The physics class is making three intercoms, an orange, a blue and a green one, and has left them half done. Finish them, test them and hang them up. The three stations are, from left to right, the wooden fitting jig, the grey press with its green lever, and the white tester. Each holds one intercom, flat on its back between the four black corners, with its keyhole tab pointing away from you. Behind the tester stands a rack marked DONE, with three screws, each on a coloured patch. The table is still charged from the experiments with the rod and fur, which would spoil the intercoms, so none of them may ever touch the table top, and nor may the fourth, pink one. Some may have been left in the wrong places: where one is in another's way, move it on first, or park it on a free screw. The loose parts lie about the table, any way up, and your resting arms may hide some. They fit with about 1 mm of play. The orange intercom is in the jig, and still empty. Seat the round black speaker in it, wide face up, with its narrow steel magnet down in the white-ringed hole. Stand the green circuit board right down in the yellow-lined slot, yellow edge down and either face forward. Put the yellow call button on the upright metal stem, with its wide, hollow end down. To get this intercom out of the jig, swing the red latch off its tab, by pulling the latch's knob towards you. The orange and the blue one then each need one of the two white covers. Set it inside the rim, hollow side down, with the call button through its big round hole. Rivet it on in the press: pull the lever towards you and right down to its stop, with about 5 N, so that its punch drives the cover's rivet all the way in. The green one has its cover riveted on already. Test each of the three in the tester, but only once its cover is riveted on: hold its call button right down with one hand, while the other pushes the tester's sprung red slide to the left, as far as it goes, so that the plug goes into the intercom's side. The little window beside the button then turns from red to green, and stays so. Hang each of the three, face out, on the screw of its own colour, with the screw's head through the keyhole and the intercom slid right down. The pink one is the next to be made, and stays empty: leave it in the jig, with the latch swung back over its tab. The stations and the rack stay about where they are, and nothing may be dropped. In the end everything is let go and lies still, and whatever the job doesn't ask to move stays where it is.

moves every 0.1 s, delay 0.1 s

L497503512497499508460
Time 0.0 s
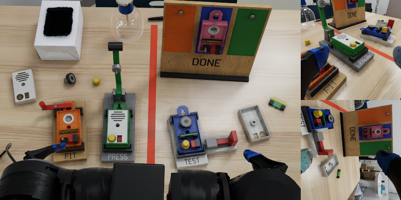C565 R543706310456534583511410543092e574643239 L458724320576498565565495424092e430680258

L494505523495499516460
L492503535494498523463
L491506541492497528482e491494502
L490504544493497529493e490497509
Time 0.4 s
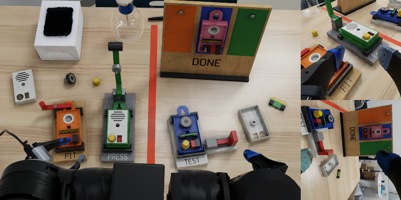C565 R543706310456534583511410543092e574643239 L456727328573519565566502425048e430680257

L491505543491500530500
L491503547492499529500
L491500550495498529500
L494501550494498528500e500509541
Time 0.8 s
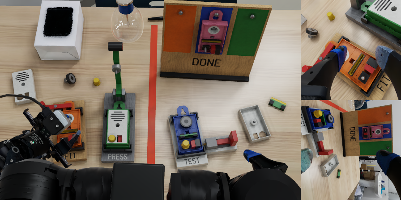C565 R543706310456534583511410543092e574643239 L451733346550561561563522426042e429682265

L495501551494498528500e499506550
L491500551493499530500
L487500553493498530500
L494500551495498525500
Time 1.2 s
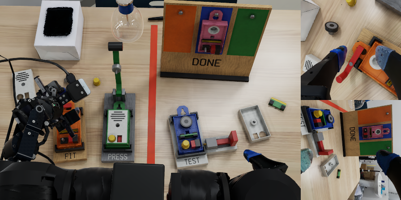C565 R543706310456534583511410543092e574643239 L446737363517584552553537424042e432684282

L496500547495499523500e516489558
L498505536497499515500e510486546
L497508528500500508500
L497508516500500503500
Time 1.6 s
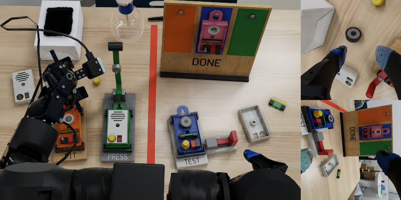C565 R543706310456534583511410543092e574643239 L444740378493588547543545422042e438682301

L499506507
L500502505
L499500503
hold
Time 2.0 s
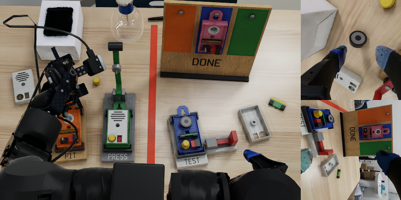C565 R543706310456534583511410543092e574643239 L444742380491588546542545421042e440680305

hold
hold
L495504503500503501500
L491508505500507501500
L490506503500504501500
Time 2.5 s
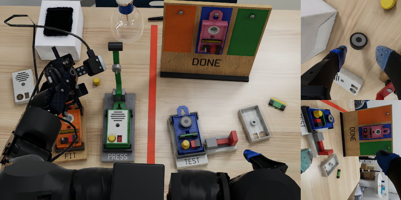C565 R543706310456534583511410543092e574643239 L444744381494588547539545420042e440680306

L491505504500502501500
L496507506
L497508505500502501500
L502504504
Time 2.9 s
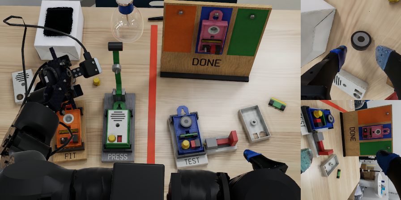C565 R543706310456534583511410543092e574643239 L441747383494588547536546418042e440678309

L500503504
L499505504
L499506504
L501506504
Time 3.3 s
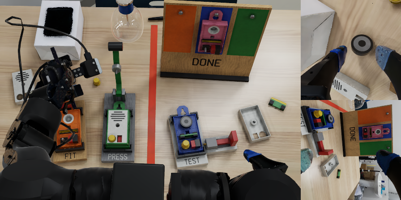C565 R543706310456534583511410543092e574643239 L441749384495588547535546418042e442677312

L501503504
L501501502500500500460
L501500500500500500460
L500500499500500500469
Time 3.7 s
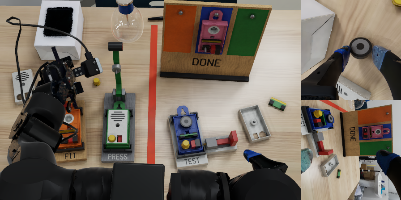C565 R543706310456534583511410543092e574643239 L441750385495588547535546418032e445675315

L499501499500500500469
L499501499499500501469
L499500499
hold
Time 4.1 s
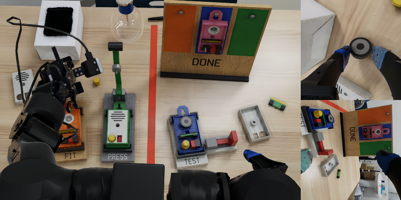C565 R543706310456534583511410543092e574643239 L441750385495588547535546418032e445675315

hold
hold
hold
L498490497
L497479494
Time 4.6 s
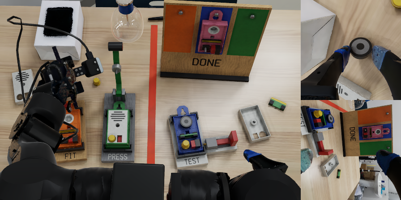C565 R543706310456534583511410543092e574643239 L442749385495588547534546418032e444675314

L495484497
L493496497
L496502497
hold
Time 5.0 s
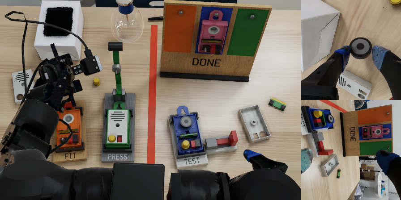C565 R543706310456534583511410543092e574643239 L441745384495588547533546418032e439678309

hold
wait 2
L499493489504494495490
L500486477507490490490
L499486463510486486490
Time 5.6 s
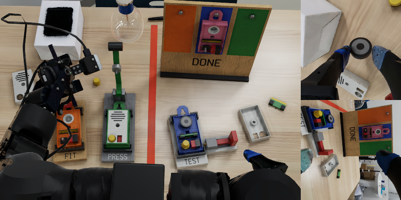C565 R543706310456534583511410543092e574643239 L442742382497586551540547422032e437679305

L497488456511483484490
L501492458512482482490
L504496463512482482490e496505448
L506499469511482481490e502503456
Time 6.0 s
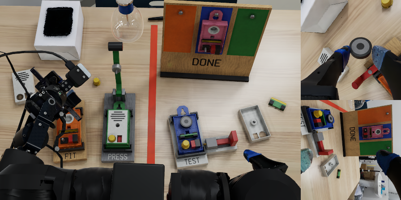C565 R543706310456534583511410543092e574643239 L442735370502575566569547445032e432685284

L505500473512483481490
L504500476512482481490
L507501476512482480490
L506499478513481479490
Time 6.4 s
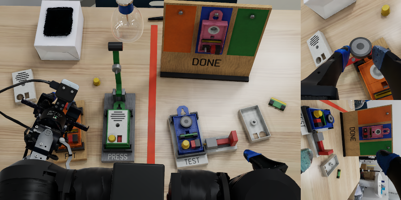C565 R543706310456534583511410543092e574643239 L443733362501560580591533474032e435686269

L506499478513481479490
L505503481510484483490
L505507483508486486490
L503512490505492491490
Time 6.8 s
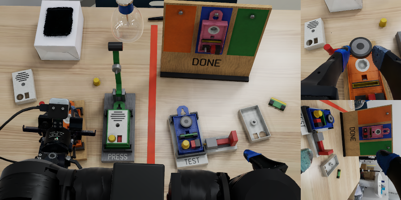C565 R543706310456534583511410543092e574643239 L444731355494546589599511501032e443686259

L504517495501497496490
L502512499
L502505502
L502502502
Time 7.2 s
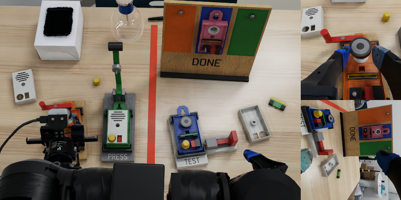C565 R543706310456534583511410543092e574643239 L444737353491545589600506507032e447687258

L503501502
L503499502
L503498502
L503499502
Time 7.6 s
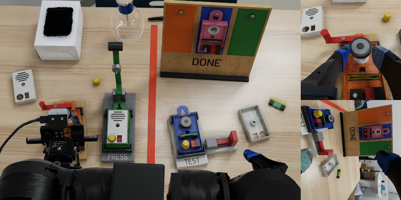C565 R543706310456534583511410543092e574643239 L443737353491544589600506507032e447687259

L503499501
L502499501
L502499501
hold
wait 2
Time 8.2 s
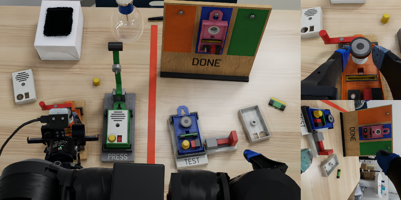C565 R543706310456534583511410543092e574643239 L444737353491544589600506507032e447687259

hold
L500503499
L499506498501500501490
L499507498
L500507499
L500506501
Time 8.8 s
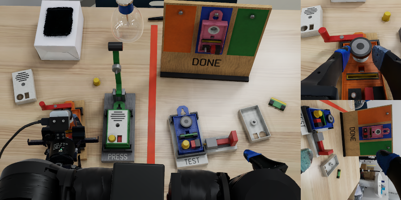C565 R543706310456534583511410543092e574643239 L444739353491543590600506507032e447688260

L500507501
L500507500
L501507500
L501504500e495500503
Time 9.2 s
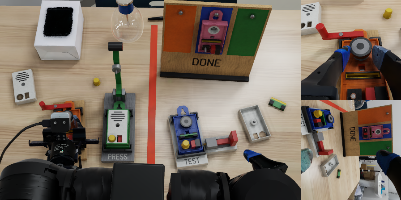C565 R543706310456534583511410543092e574643239 L444741353491543590600506507032e448688261

Le494499502
hold
hold
hold
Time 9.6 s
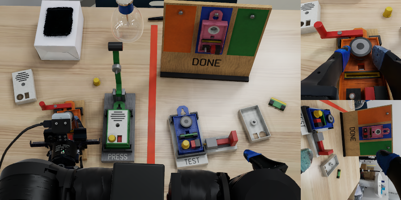C565 R543706310456534583511410543092e574643239 L444742353491543590600506507032e447688262

hold
L500500500500500500514
L500500500500500500507
hold
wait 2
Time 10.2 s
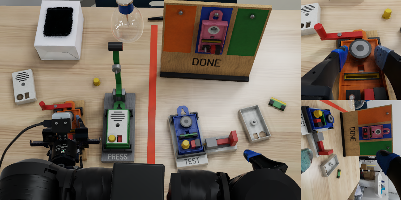C565 R543706310456534583511410543092e574643239 L444741354491542590600506507038e447688261

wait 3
L499494496
L499487492
L498489493
L497496496
L496499499
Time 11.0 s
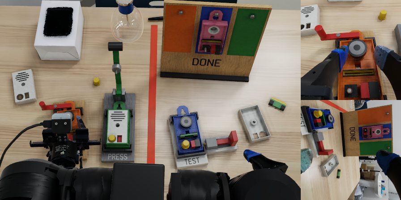C565 R543706310456534583511410543092e574643239 L446739352493543590600505505038e446687259

L496498500
L496498501
L496498500
L497498500
hold
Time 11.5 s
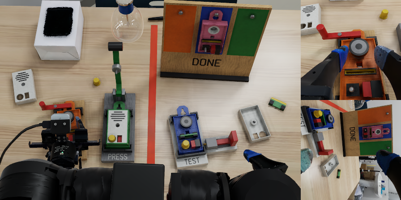C565 R543706310456534583511410543092e574643239 L445739351492543590600506506038e446687259

hold
hold
R507505509497507505472 L501489495
R513510518494515510472 L501478489
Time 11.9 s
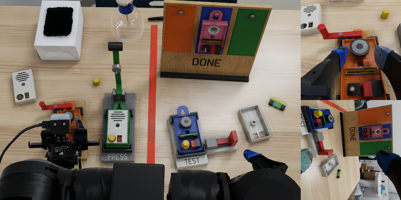C565 R544707310457534584513411543086e574644239 L445738351491543590600506507038e446687258

R519514526492521513484e488525495 L501484490
R522516531491524516500e486529496 L500496494
R524515534491527517500 L500502497
R523515534491526517500
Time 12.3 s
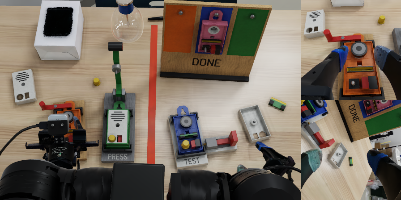C565 R552712321477539589544422545065e571652239 L445732349492542590600506507038e445685254

R521516533491526518500
R522516534490526517500
R521515534491526517500
R521514535491526517500
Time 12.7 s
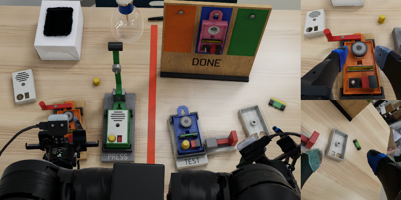C565 R562719333501550587576444531065e567664244 L445733349492542590600506507038e445685254

R521515534491526518500
R521515535491526517500
R522515535491526517500
R523514536491526518500
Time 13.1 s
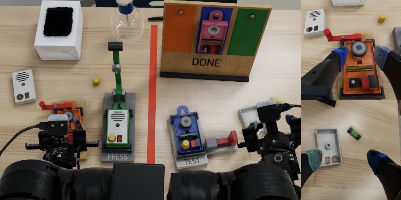C565 R571726346519564574595468504065e563677256 L445733349491542590600506507038e445685254

R524514535491527518500
R524515535491527517500
R521515533491526516500
R519516530491525516500
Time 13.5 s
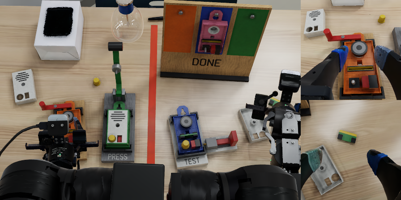C565 R579732358525577558596488475065e559684274 L445733349491542590600506507038e445685254

R512520522494516511500
R506524515496509507500
R501521505497504504500
R498513502
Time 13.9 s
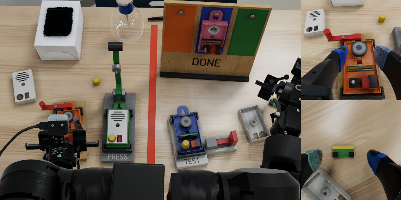C565 R586740367525586544587499452065e556682294 L445733349491542590600506507038e445685254

R499505502
R498501501
R498500502
R498500502
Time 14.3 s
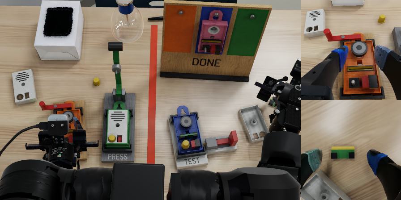C565 R586742367525587543587499451065e556682296 L445733349491542590600506507038e445685254

R498500502
R498499502
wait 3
R498507502
R498513503500499500500
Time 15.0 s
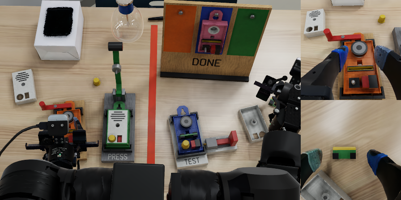C565 R586742368525586544587500451065e556682296 L445733349491542590600506507038e445685254

R497515502
R499511500
R500508500
R501508500
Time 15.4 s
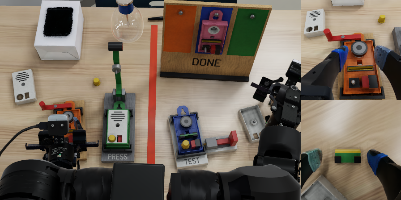C565 R585747369524586544588501452065e555681300 L445733349491542590600506507038e445685254

R501508500
R501508501
R501508501
R501507500
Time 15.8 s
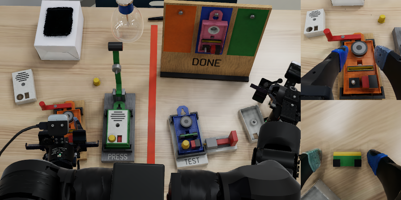C565 R585749370524586545588501452065e554679303 L445733349491542590600506507038e445685254

R501505499499499500460
R501502498499499499460
R501500499500500499460
R501500499500501500460
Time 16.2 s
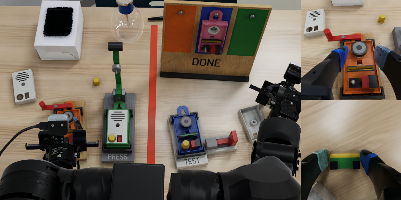C565 R585751370523587544588501453043e554678305 L445733349491542590600506507038e445685254

R501502497499501500460
R501502497499501500460
R501502498
R501501498
